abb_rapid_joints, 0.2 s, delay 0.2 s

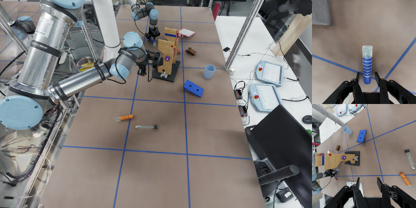R joints 62 -111 137 -57 140 72, 315 -418 343, 10 44 -89, -19 -87 -46, 58. L joints -25 -95 -112 -91 -109 -3, 283 378 20, -11 23 -97, -90 -43 0, 53. Camera 414 -1141 1008, -3 58 -82, 100 6 0
T_ROB_R: MoveAbsJ [61.7,-110.5,136.9,-57.2,140.2,72.0], vmax, fine, tool0;
T_ROB_R: g_MoveTo 58.4;
T_ROB_L: MoveAbsJ [-25.0,-95.5,-111.6,-91.4,-108.8,-2.8], vmax, fine, tool0;
T_ROB_L: g_MoveTo 52.6;

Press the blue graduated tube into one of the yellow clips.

T_ROB_R: g_MoveTo 58.0;
T_ROB_L: MoveAbsJ [-24.9,-95.8,-111.6,-90.7,-108.4,-2.8], vmax, fine, tool0;
T_ROB_L: g_MoveTo 11.2;
